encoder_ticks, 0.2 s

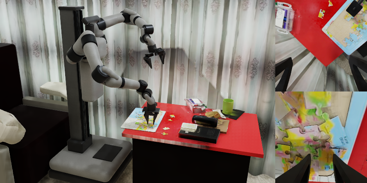R joints -45 30 -70 -93 -20 46 -63, 432 -90 26, -2 -1 -100, 99 12 -2, 34. L joints -103 51 -86 -108 100 62 12, 398 137 341, 31 -2 -95, -67 -71 -21, 89. Camera 914 -1656 830, -32 88 -34, 94 34 0
1540,2393,1249,992,1818,2573,1332,34,880,2630,1069,820,3191,2759,2183,89

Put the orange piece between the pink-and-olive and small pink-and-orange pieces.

1542,2382,1253,1003,1819,2577,1331,35,880,2630,1069,820,3191,2759,2183,89
